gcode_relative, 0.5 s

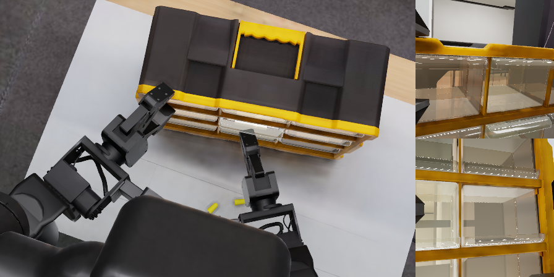R 304 -14 158, 85 51 -12, 13 2 99, 0. L 298 134 284, 91 -38 -16, -19 -3 -98, 66. Camera 110 -4 1248, 15 5 -99, 33 -94 0

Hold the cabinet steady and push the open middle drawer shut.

T1 G91 G1 X-25.6 Y-26.3 Z-1.6 A1.1 B-5.2 C-2.5 S69.5
T2 G91 G1 X-1.2 Y0.2 Z3.8 A0.3 B-3.7 C-0.3 S65.0
